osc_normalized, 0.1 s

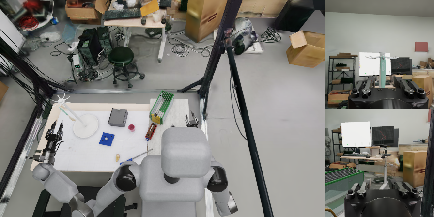R 496 -148 166, 97 24 -9, 24 -97 0, 40. L 327 700 362, 98 -13 17, -13 -99 0, 39. Camera -105 30 1365, 47 1 -88, 1 -100 -1

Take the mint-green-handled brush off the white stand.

[0.000, 0.000, 0.000, 0.000, 0.000, 0.000, 0.08, 0.030, -0.003, 0.008, 0.000, 0.000, 0.000, 0.22]
